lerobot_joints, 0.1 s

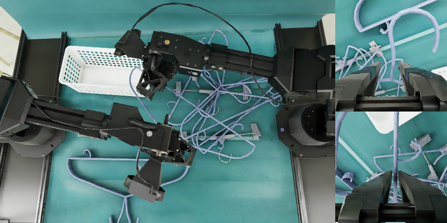R joints -11 32 -34 0 92 24, 102 28 186, -1 0 -100, 81 -58 0, 3. L joints -11 20 -15 1 86 101, -87 20 194, 1 1 -100, 38 93 1, 23. Camera -144 5 799, 26 1 -97, 0 -100 -1
{"right_j1.pos": -11.1, "right_j2.pos": 32.2, "right_j3.pos": -34.4, "right_j4.pos": 0.0, "right_j5.pos": 92.3, "right_j6.pos": 23.8, "right_grip.pos": 5, "left_j1.pos": -11.2, "left_j2.pos": 19.7, "left_j3.pos": -15.4, "left_j4.pos": 0.6, "left_j5.pos": 86.0, "left_j6.pos": 100.6, "left_grip.pos": 41}

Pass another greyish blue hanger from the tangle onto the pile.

{"right_j1.pos": -11.1, "right_j2.pos": 32.2, "right_j3.pos": -34.4, "right_j4.pos": 0.0, "right_j5.pos": 92.3, "right_j6.pos": 23.8, "right_grip.pos": 0, "left_j1.pos": -11.2, "left_j2.pos": 19.7, "left_j3.pos": -14.8, "left_j4.pos": 0.6, "left_j5.pos": 85.7, "left_j6.pos": 100.2, "left_grip.pos": 0}
